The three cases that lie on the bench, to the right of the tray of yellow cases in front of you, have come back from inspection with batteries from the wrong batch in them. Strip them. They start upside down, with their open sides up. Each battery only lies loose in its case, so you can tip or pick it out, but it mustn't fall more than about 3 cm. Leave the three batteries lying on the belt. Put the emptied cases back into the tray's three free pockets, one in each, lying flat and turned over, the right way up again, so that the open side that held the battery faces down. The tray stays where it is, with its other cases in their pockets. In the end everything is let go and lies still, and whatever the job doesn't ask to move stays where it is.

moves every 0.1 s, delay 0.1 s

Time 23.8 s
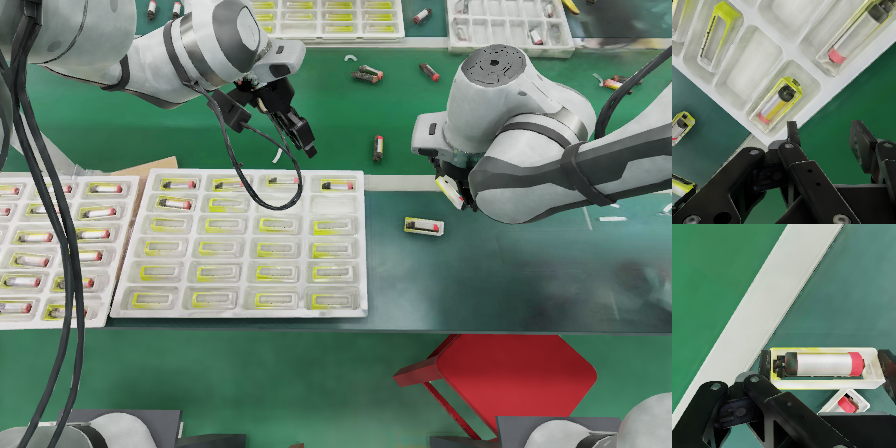C564 R559671349509599505550500413076e604531272 L491661368542589480445542572042e432540284

R487501521491507515490 L529497515494487494500
R488502522492507516490 L528498514493486494500
R487503522492506516490 L528498515493487494500
R488504521493506516490 L529498516493487494500
R488505521493507516490 L528498515493487494500
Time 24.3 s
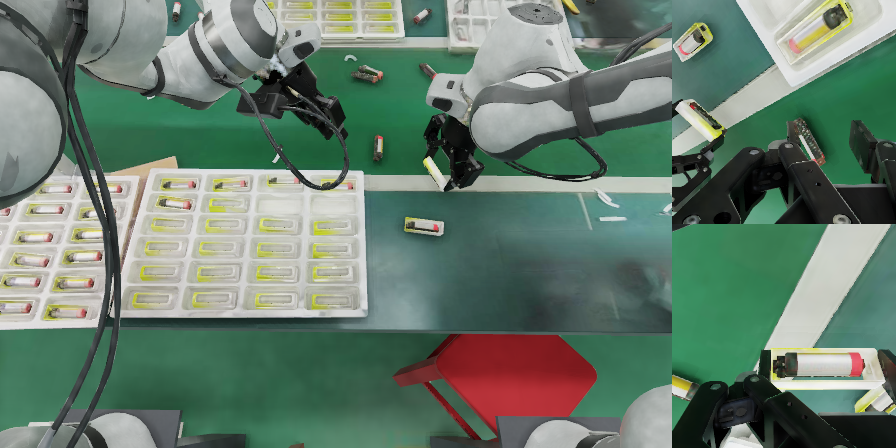C564 R553674361479597491537500407076e617544283 L506660376557580482435557551042e434547290

R488506521494507517490 L528498515494487494500
R489506521494506517490 L528497516494487494500
R489505522495506517490 L527500514494487494500
R488503522496507517490 L526501513494486494500
R488501521496507517490 L522504509494486494500
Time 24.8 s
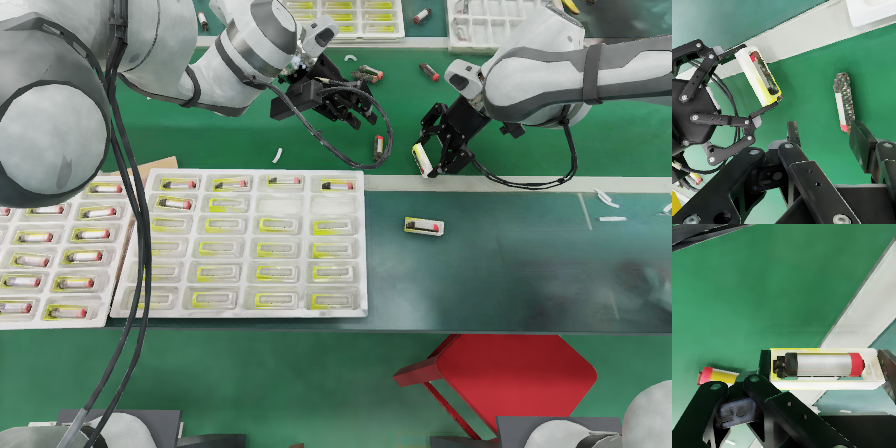C564 R547678372449585487523499403076e630562290 L521659383570571488434570526042e437554295

R490500520497507518490 L520505507494487494500
R491498518497507518490 L516507505494487494500
R493498515498506517490 L513507504494488495500
R496497508499503510490 L508504501497493497500
R496496507499504510490 L506504500499496499500
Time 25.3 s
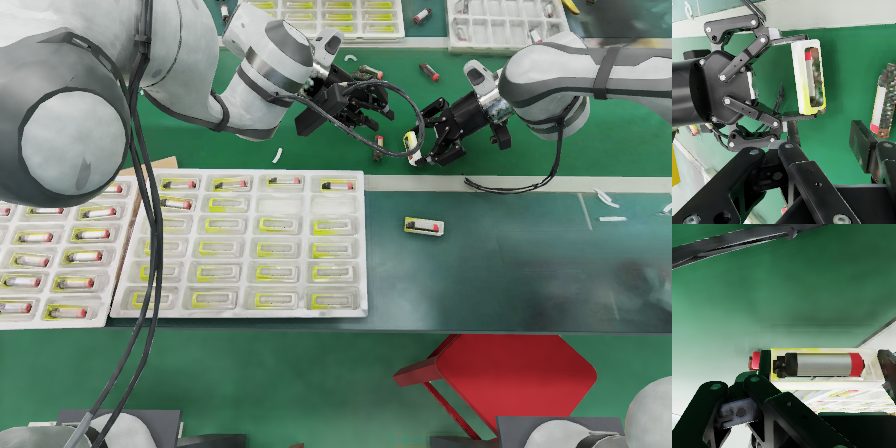C564 R543679379426566490512499401076e639580292 L529662385578562497438578505042e438557297

R495494508499505512490 L505504500498496499500
R497498508500505512490 L505505499498497499500
R499500507501505512490 L504505500
R496495508501506514490 L505504501
R497496507500504511490 L504504500
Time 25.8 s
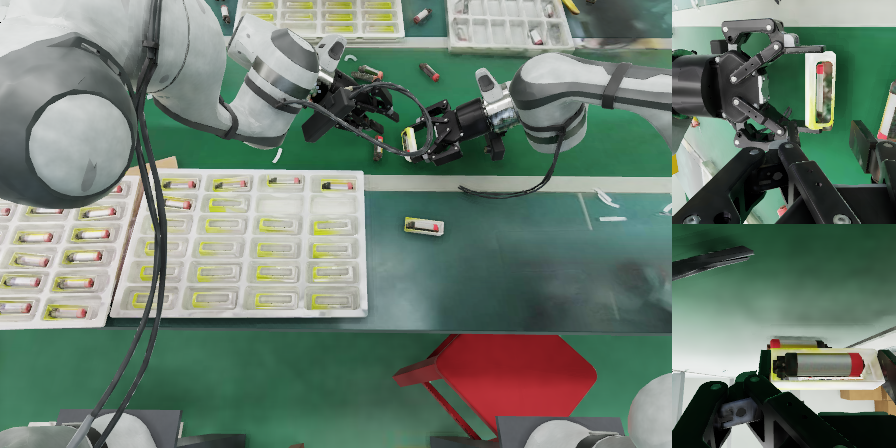C564 R540677383413549498502499400076e644591290 L532664385579561498439579501042e439559297

R500499506501503508490 L504504500
R497495507501503507490 L504504500
R498495505501502505490 L503503500
R501499502e499498501 L502503500
R502497502e498492502
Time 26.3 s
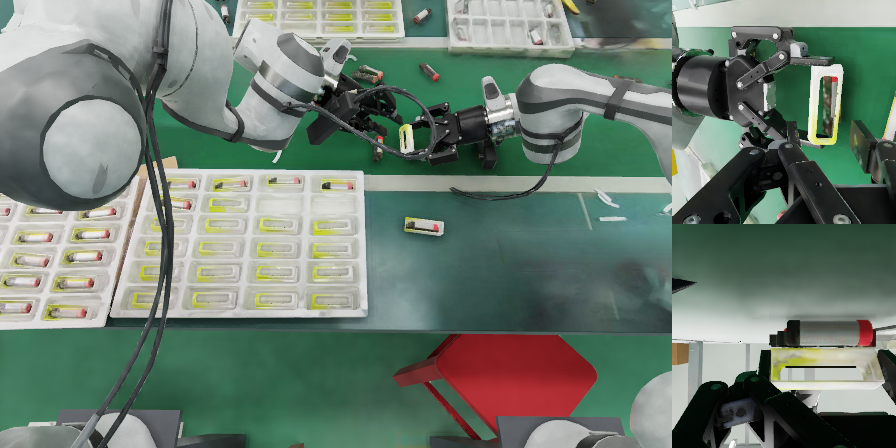C564 R540678384408539501498499400076e646599288 L533665385579561498439579501042e439560298

R500497501
hold
hold
R501498501
R500498501
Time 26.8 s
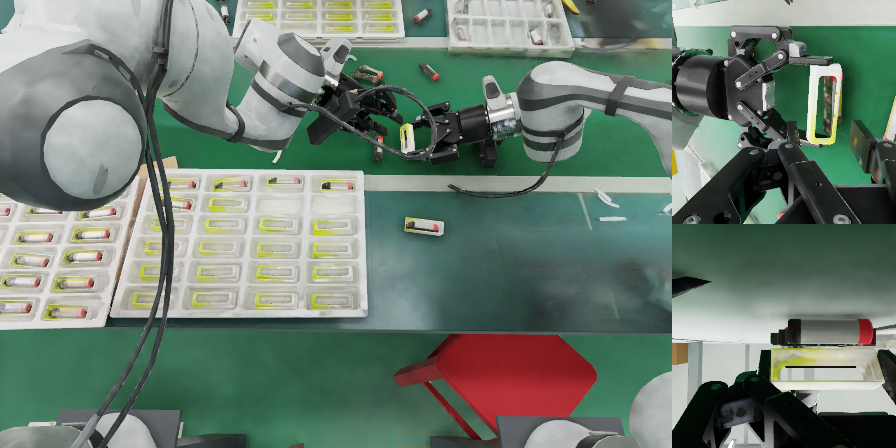C564 R540677385408540501498500400076e646597289 L534665385579561499439579501042e439560298

hold
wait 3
R492491502
R484481503
R482480503
R486487502
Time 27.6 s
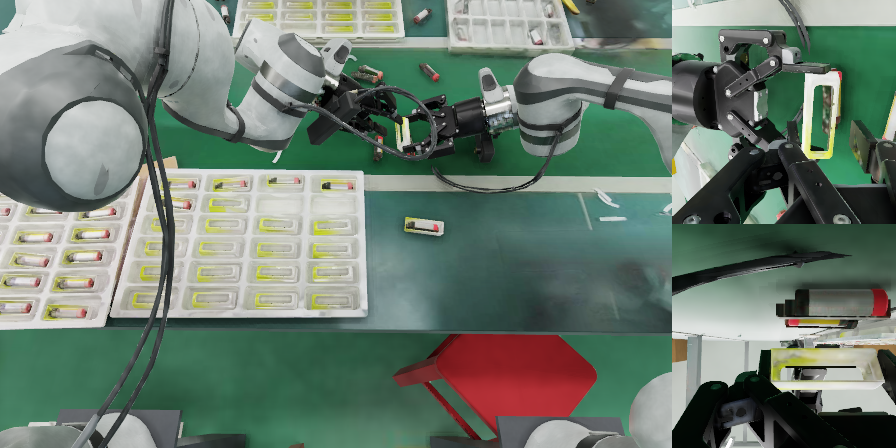C564 R534671386408540501499500400076e644595290 L533665385579561499439579501042e440560298

R493494500
R495495500e497493502
R497496500e497493502
R499498500
hold
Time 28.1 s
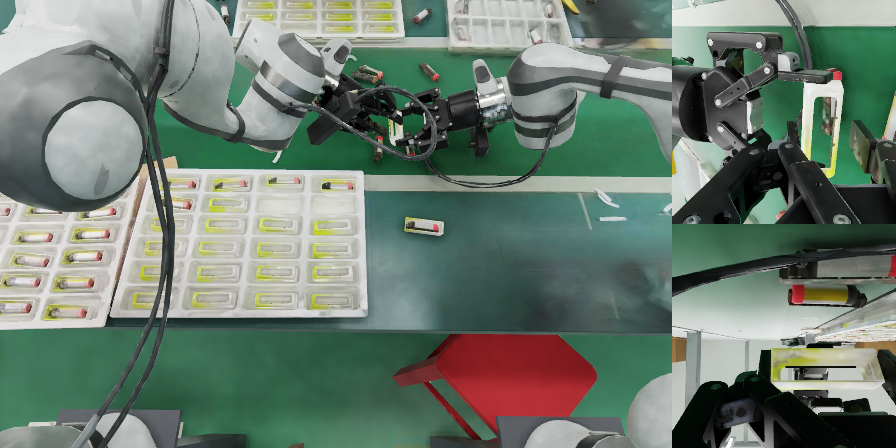C564 R532669386408540501499500400076e643592291 L533665385579561499439579501042e440560298

hold
hold
hold
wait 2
L500499500500500500460
L500500500500500500460
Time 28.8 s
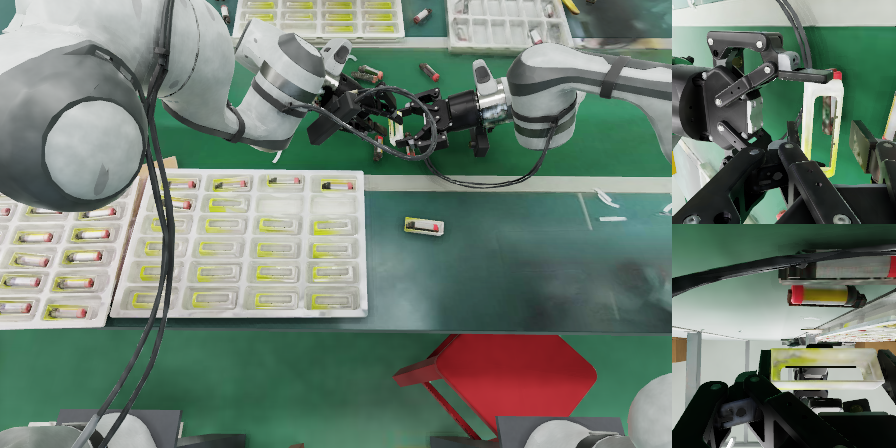C564 R532669386408540501499500400076e643592291 L533665385579561499439579501039e440560298

L500500500500500500462
L500500500500500500473
L500500500500500500475
L500500500500500500475
R500500500500500500514 L500500500500500500475
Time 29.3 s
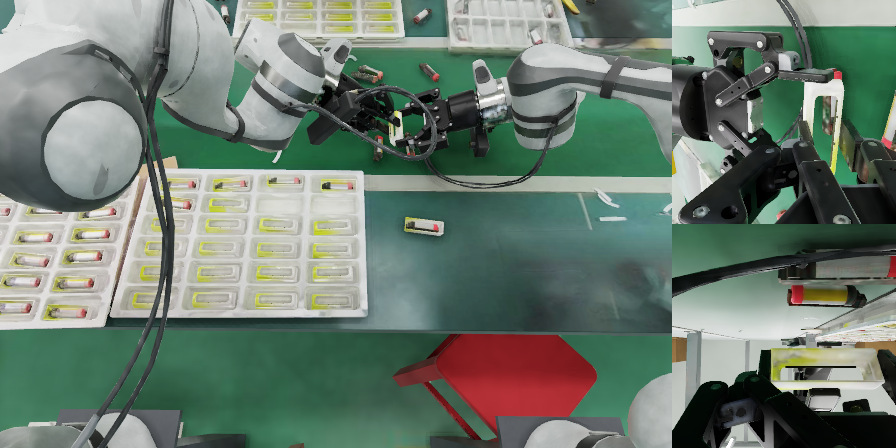C564 R532669386408540501499500400076e643592291 L533665385579561499439579501026e439560297

R500500500500500500512
R504498500500500500512 L495496500
R509495500500500500507 L490492500
R512493499500501498500 L485489499
R512493498499501497500 L484490498501502500490
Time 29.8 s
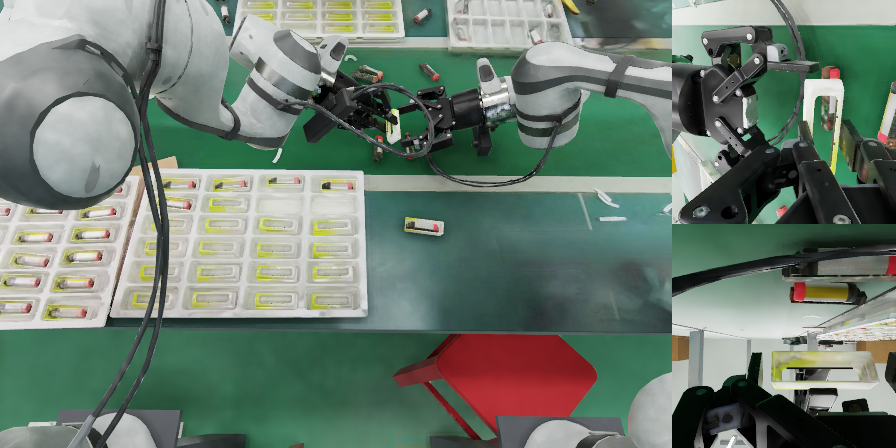C564 R535667386408540502498500400087e643589290 L530662385579561499439579501026e438558297

R510494497499506491500 L484494495502505502490
R510496497499509487500 L485495493503506503490
R509497491498511484500 L485496491504508504490
R509498489497511484500 L485498490505510505490
R509501489497512485500 L484499490505511505490
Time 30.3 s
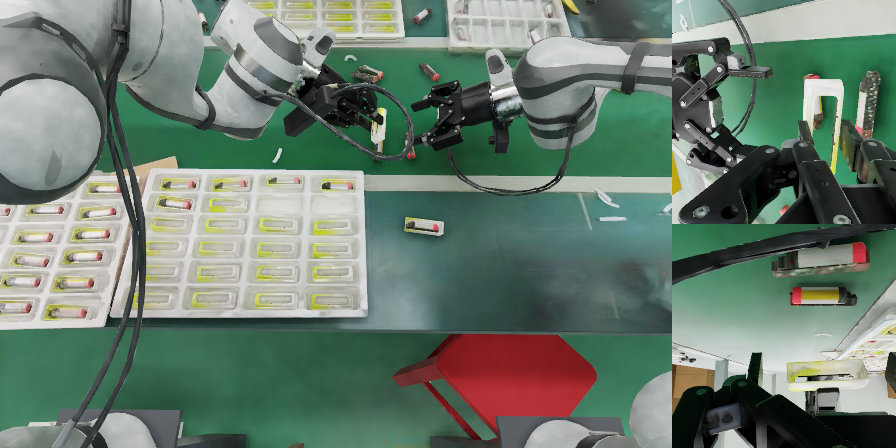C564 R541665384420559515482500402087e641572286 L522660381574566493435574514026e435553294

R506502488496512485500 L485500490505511505490
R505502489496512484500 L486501488505511505490
R505502489495512484500 L486501489505510505490
R504502488494512485500 L486501489505510505490
R504503488494511485500 L485501488506511505490
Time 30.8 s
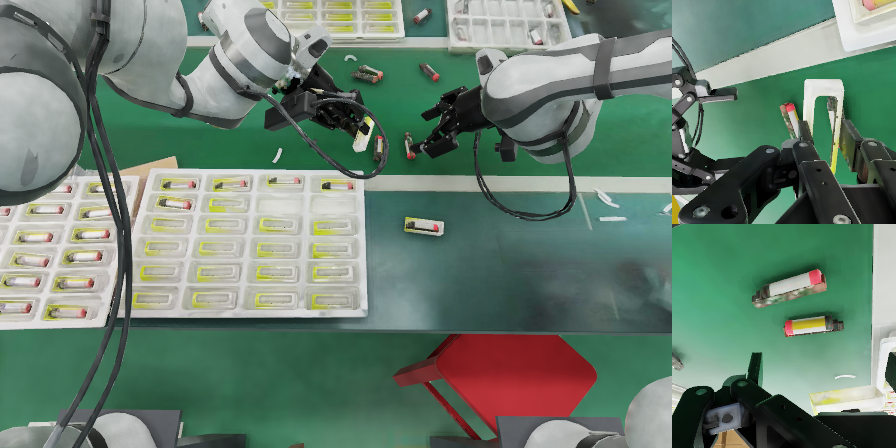C564 R543665377443579523461499408087e623548283 L514661376566574486433566535026e434549292

R504503489494512485500 L486501488505511505490
R503502489493512485500 L486501489505510505490
R503502489492512486500 L486501490505510505490
R504502490492512487500 L486501489505510505490
R505502490491511487500 L486501488505511505490
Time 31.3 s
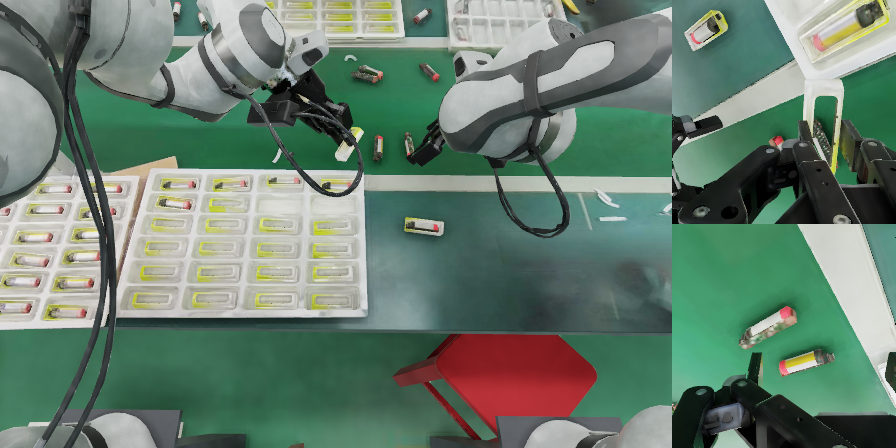C564 R544666371470593520442499419087e597534278 L507661370555581481436555554026e434544288

R504502490491512487500 L485501489506511505490
R504500491490512487500 L485501489506511505490
R504499490490511487500 L486501489505510505490
R504499490489511488500 L487501489505510506490
R504499491489512489500 L486502490506510506490
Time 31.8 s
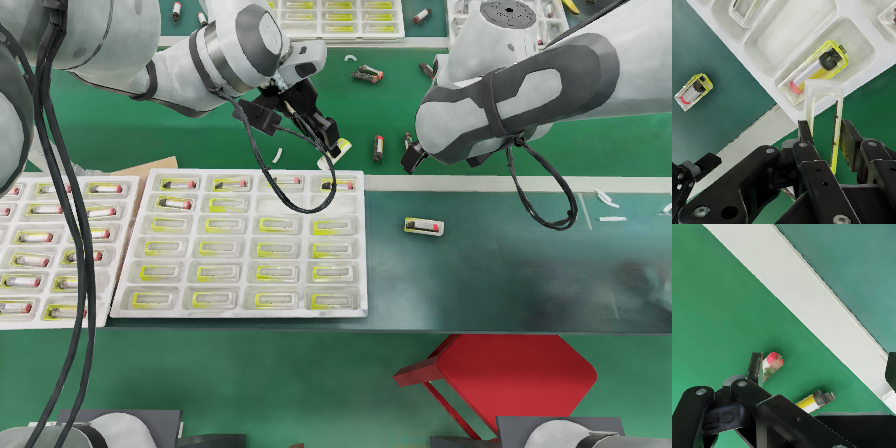C564 R546668363494600505425499433087e584532275 L499662364543588479444544571026e433540284

R503500490489512490500 L486501490506510505490
R503500491488511490500 L485502489506511505490
R503499490488511491500 L485501490505511505490
R501499491488512491500 L486501489505510505490
R501500490487512492500 L486501490506510505490
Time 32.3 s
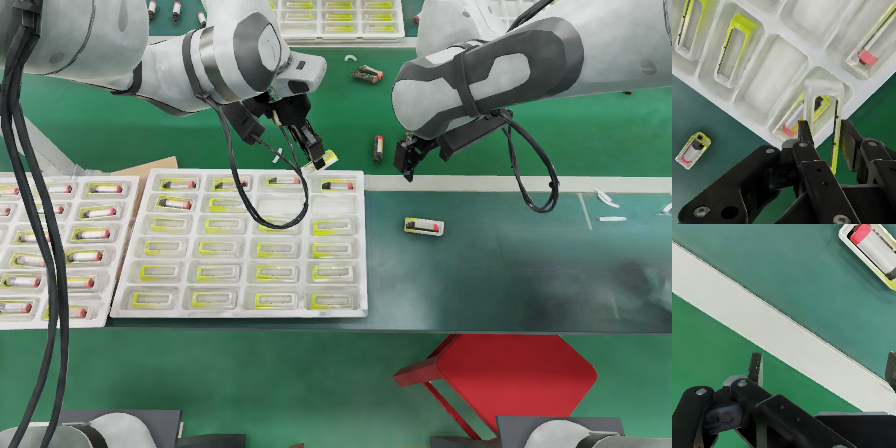C564 R548669356509598482412499452087e579535279 L491663358530593481456531584026e433536279

R501500490486511493500 L485502489506510505490
R501498491486511494500 L486501489506510505490
R501498490486512494500 L486501490506511505490
R499499490486512495500 L486502490506511505490
R500500491486511495500 L486503490505510505490
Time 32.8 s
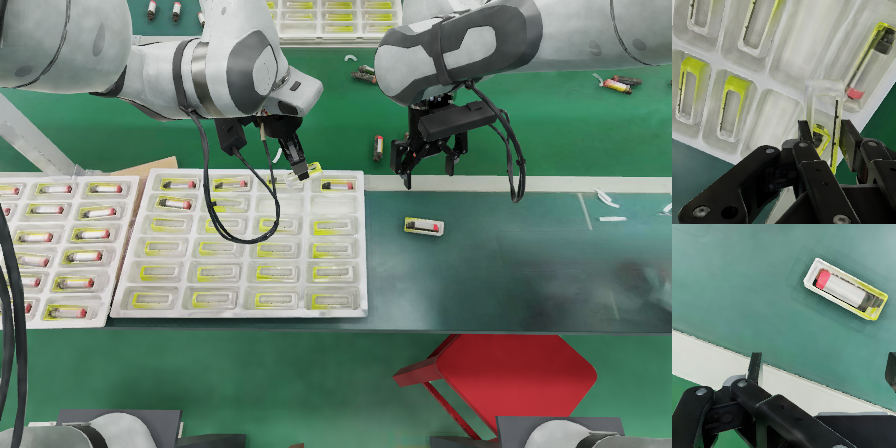C564 R548670349513588454404499472087e577544287 L484663353518597486472518594026e432531273

R500500491485511496500 L486504490505510505490
R500500490485512497500 L486504490506511505490
R500501491485512498500 L488505491506511505490
R500501492486511498500 L489505492505510505490
R498500497492506499500 L494503496503506503490
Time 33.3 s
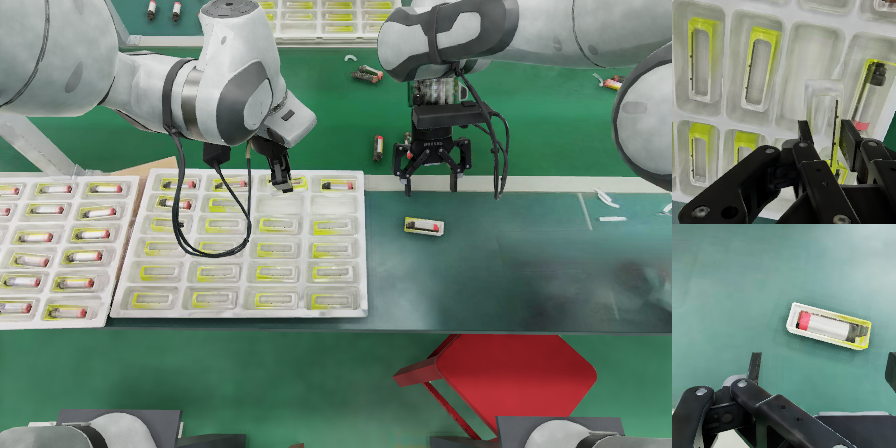C564 R549671343504571430400499493087e578556296 L477666348507600493490508599026e432528269

R498500497492506499500 L495503498504505503490
R498499494490508499500 L494503497504507503490
R500502497490508500500 L495504496504506503490
R501504500491508500500 L496503498503504502490
R498500498489508500500 L496504499502504502490
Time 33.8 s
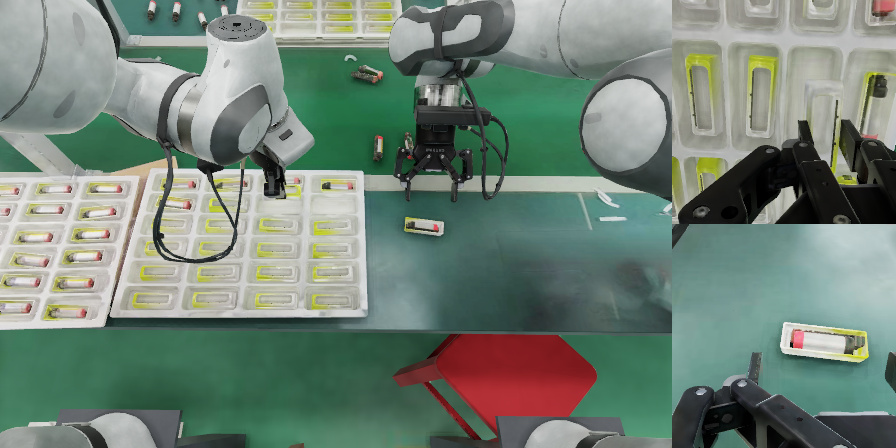C564 R549673340494558419400500507087e580566302 L474668346501600498499502600026e432528267

R497500499491506500500 L497503498501503501490
R499503500493505500500 L498503498
R498501499495505500500 L497503498
R498499500497503500500 L498502499
hold
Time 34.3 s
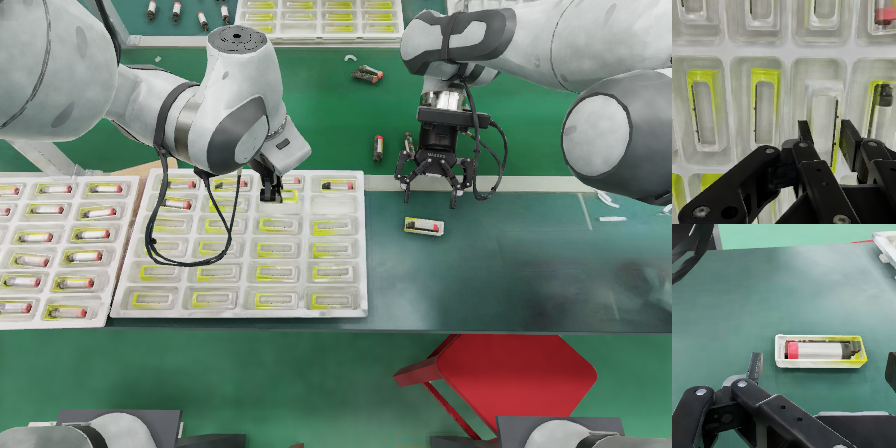C564 R548675339486547413401500516087e582574305 L472670345500600499502501600026e432528267

R499496502
R500497502
R501498501
hold
hold
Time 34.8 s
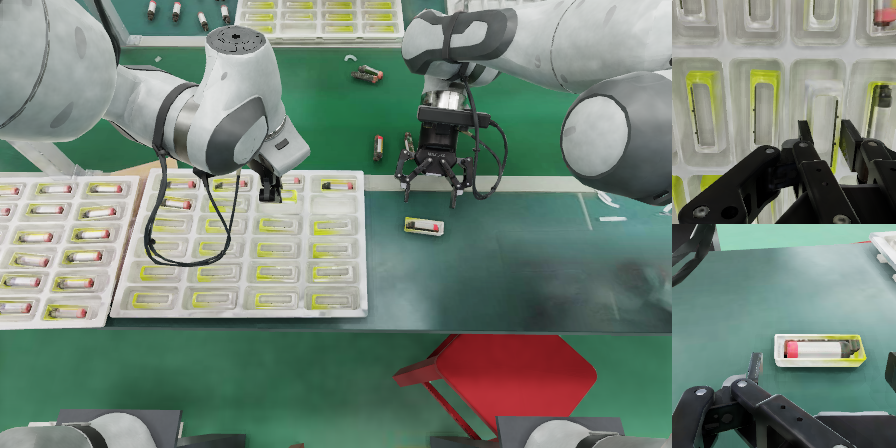C564 R548674339486548413401500516087e582574305 L473669345500600499502501600026e432528267

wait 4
R499502496 L501503500
R497505491 L501505500
R496507489 L500508500
R496507489 L500508501
R497506491 L501508501
R498506492 L501506500
